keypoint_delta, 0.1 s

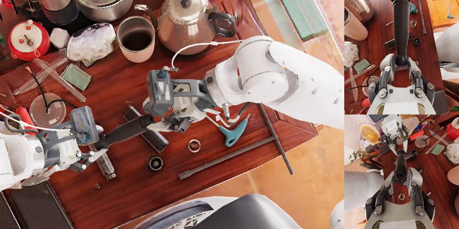R -41 1047 209, -82 51 -27, -14 27 95, 29. L -147 1109 175, 74 62 25, 32 0 -95, 32. Camera 1205, 0 98 21, 100 0 0

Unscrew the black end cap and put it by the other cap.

R501500500507518512493483484 L501500500495499514506499484
